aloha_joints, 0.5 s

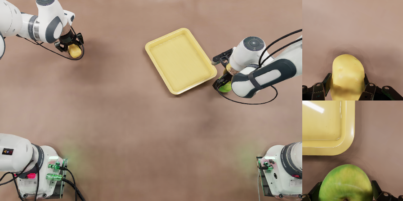R joints 14 11 13 -152 -9 165 7, 365 -320 23, 0 0 -100, 50 -87 0, 84. L joints -7 28 -1 -121 6 151 -39, 574 448 22, 0 0 -100, 44 -90 0, 55. Camera -94 17 1029, 35 2 -94, 0 -100 -2
[-0.122, 0.487, -0.022, -2.105, 0.113, 2.633, -0.673, 0.65, 0.241, 0.196, 0.224, -2.660, -0.164, 2.871, 0.128, 1.00]

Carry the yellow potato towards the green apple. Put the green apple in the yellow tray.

[-0.120, 0.496, -0.021, -2.102, 0.113, 2.639, -0.672, 0.18, 0.243, 0.201, 0.219, -2.655, -0.163, 2.867, 0.126, 1.00]
